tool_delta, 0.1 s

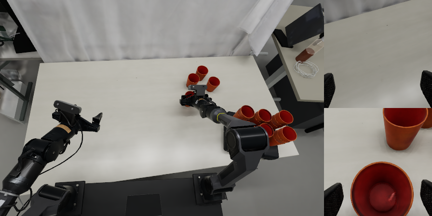R 246 785 455, -9 72 69, 99 1 12, 89. L -219 624 270, 22 58 78, 96 0 -27, 98. Camera 865, 10 90 43, 99 -11 0

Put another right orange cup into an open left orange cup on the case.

R501500508500501500501 L500500500500500500501
